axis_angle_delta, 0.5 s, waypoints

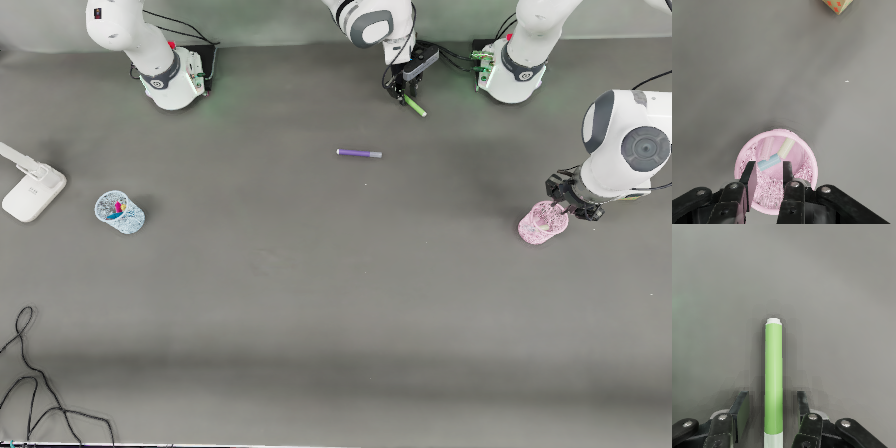R 38 212 17, 26 22 -94, 65 -76 0, 41. L 460 536 149, -13 12 -98, 71 71 -1, 23. Camera 832 34 1057, -34 -4 -94, -1 100 -4

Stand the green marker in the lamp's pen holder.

right position: 0.0 -0.1 0.0; rotation: -0.73 0.28 0.63 0.2; gripper: 0.1
left position: 0.0 0.1 0.0; rotation: 0.75 0.12 0.65 0.6; gripper: 2.3
